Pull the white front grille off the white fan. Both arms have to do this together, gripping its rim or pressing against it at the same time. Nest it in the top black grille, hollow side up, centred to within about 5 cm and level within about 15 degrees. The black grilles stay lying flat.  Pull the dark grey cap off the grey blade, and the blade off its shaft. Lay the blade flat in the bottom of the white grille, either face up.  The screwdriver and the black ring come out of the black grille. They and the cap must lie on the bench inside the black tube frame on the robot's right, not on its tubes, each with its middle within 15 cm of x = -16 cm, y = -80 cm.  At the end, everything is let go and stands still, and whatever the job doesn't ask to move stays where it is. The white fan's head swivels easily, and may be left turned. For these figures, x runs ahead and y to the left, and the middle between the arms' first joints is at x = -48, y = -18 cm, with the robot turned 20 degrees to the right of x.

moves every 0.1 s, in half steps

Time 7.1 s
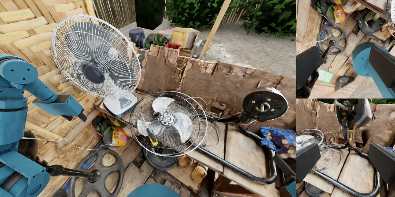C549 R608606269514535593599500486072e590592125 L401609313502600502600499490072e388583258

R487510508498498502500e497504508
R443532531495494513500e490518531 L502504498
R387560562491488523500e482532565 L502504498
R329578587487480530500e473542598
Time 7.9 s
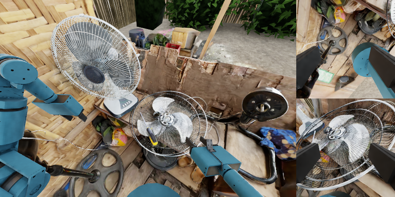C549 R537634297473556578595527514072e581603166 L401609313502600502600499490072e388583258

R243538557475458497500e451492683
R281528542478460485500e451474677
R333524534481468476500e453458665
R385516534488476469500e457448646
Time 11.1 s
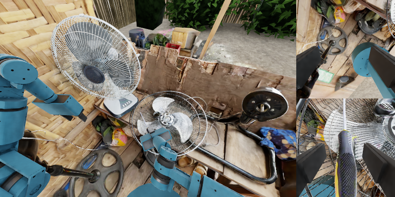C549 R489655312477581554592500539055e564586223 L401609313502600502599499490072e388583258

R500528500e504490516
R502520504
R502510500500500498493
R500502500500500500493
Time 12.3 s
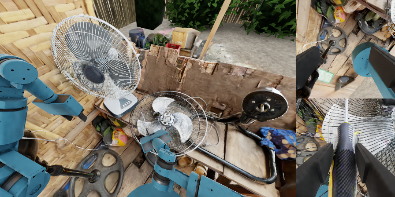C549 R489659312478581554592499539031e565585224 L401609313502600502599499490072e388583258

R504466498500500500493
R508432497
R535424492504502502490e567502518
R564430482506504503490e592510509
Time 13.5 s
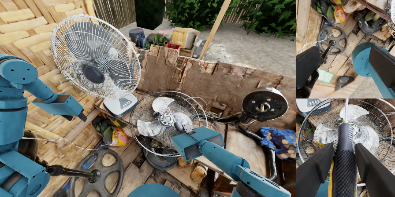C549 R529618299479575563595500531031e605589219 L401609313502600502599499490072e388583258

R549464486
R514492498
hold
hold
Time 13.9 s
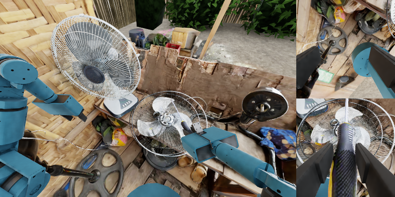C549 R534615299481574564595499530031e611589217 L401609313502600502599499490072e388583258

hold
R506506499e505502493
R531526502498500502490e523508473
R563550505495502505490e548512446
R597570502495504507490e567512423
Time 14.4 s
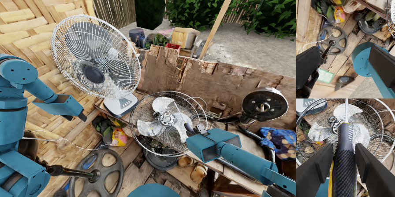C549 R541621299477574563595503531031e616590209 L401609313502600502599499490072e388583258

R625580499497504506490e581508404
R654582492498506504490e588498391
R669572484502506502490e587488385
R676560477506506497490e583478387
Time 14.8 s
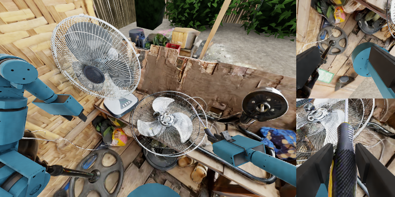C549 R573637298476572565596506529031e634589188 L401609313502600502599499490072e388583258

R670542474507506495490e574468398
R650526474507504493490e562466414
R618514478507504493490e545470436
R571506485505502495490e527480460
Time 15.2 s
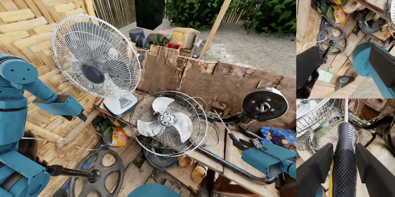C549 R601642293481570569597500526031e645583172 L401609313502600502599499490072e388583258

R527504493e510492485
R506502497
hold
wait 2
R500518500496500500490e499500506
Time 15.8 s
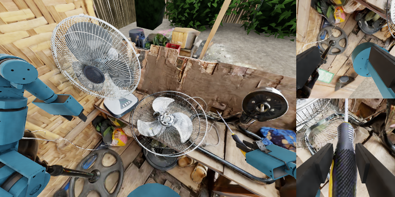C549 R604643292482570569597499526031e646583171 L401609313502600502599499490072e388583258

R500564500490496499490e495504523
R504610502486494498490e491506539
R514630502481494496490e488506552
R531626502483494494490e489504556
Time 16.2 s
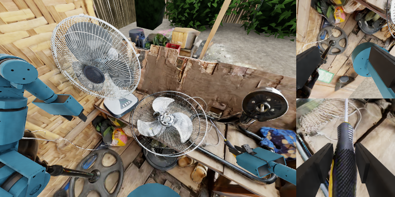C549 R606666292481578560595501530031e645584178 L401609313502600502599499490072e388583258

R535600506487498493490e490502548
R529560503491500495490e494500531
R510520503e497500512
R502504502
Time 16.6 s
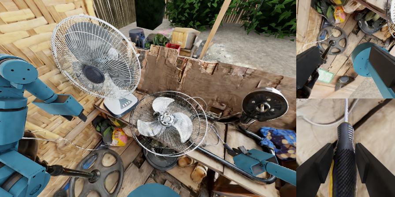C549 R610677292482581555595500531031e644584184 L401609313502600502599499490072e388583258

hold
hold
hold
R500500500500500500522
R500500500500500500522
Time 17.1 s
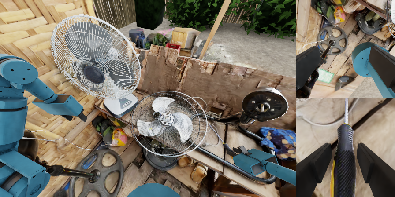C549 R610677292482581555595500531045e643584184 L401609313502600502599499490072e388583258

R500500500500500500515
hold
hold
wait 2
R500460500
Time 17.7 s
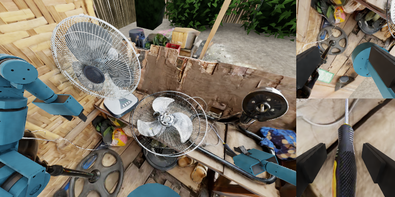C549 R609676292482581555595500531052e644583184 L401609313502600502599499490072e388583258

R500420500
R486408504506502501500
R468410506510504501500e529476492
R458412503510504503507e524480497
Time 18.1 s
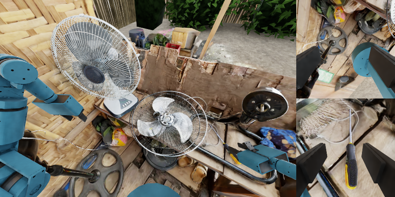C549 R604657293482578560596499529055e649580181 L401609313502600502599499490072e388583258

R458412505510502503507
R457410507510504503507
R455410507510504503505
R451408508511504505506
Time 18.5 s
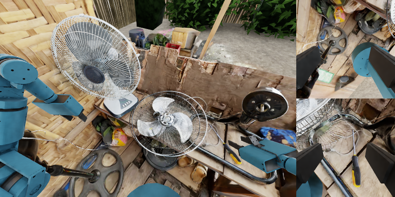C549 R596637295484573566597498526065e649580181 L401609313502600502599499490072e388583258

R453410508513504505500
R453410508513504505506
R452410506511504505505
R470448504506502503500
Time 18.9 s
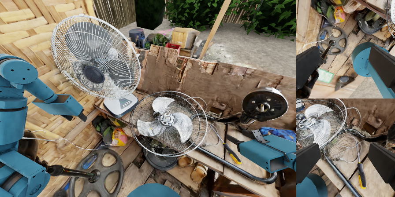C549 R586620296483567572597499523072e645583183 L401609313502600502599499490072e388583258

R490486503
hold
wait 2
R497504504e495504505
R486514518e482510516
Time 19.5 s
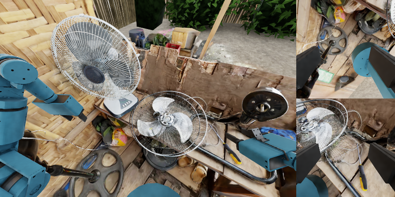C549 R586620297483567572597499523072e643584185 L401609313502600502599499490072e388583258

R470528536498500502500e468518532
R452538554e451524546
R436546568498498504500e436528558
R417552576499496506500e422526568
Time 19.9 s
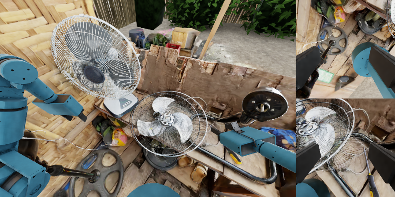C549 R575629309481567571597502523072e632588194 L401609313502600502599499490072e388583258

R401552582498494504500e411522577
R385546586498492504500e399516585
R373538586498492504500e390506588
R365532581498490502500e383496587
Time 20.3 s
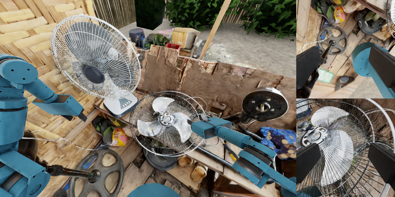C549 R551639327476568569596505528072e611591211 L401609313502600502599499490072e388583258

R358522577500488500500e381486583
R359510569502488498500e382476577
R364500559502488498500e387470566
R373492548504488498500e394464555
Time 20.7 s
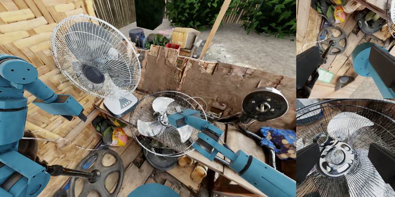C549 R523642341471568567593504536072e587586226 L401609313502600502599499490072e388583258

R386486540504488498500e405462546
R403484530503490496500e416462536
R422482521503492496500e431466526
R443486515502494498500e450474518
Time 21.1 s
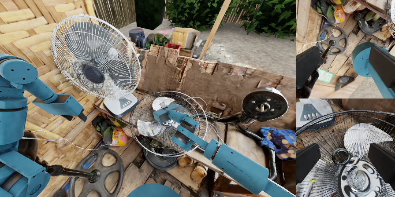C549 R504639347468567567590500543072e572580233 L401609313502600502599499490072e388583258

R467490508e471484510
R488496503e488494503
hold
hold
